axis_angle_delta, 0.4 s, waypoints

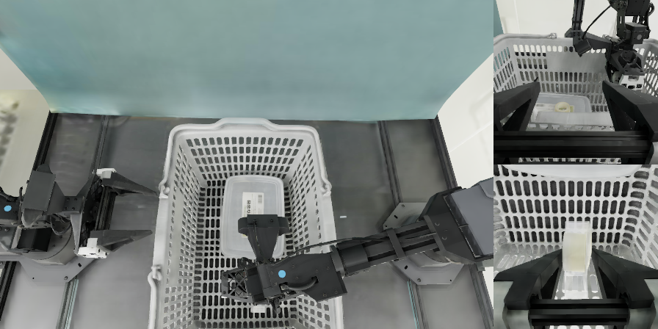R -116 -30 147, 0 3 -100, 3 -100 -3, 24. L 0 180 296, 1 -100 -1, -100 -1 3, 64. Camera -142 8 840, 40 -2 -92, 0 -100 2

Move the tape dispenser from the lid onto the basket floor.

right position: -0.4 0.0 -5.9; rotation: -0.27 -0.15 -0.95 1.2; gripper: 1.7
left position: 0.0 0.0 0.0; rotation: -0.83 -0.56 0.02 0.1
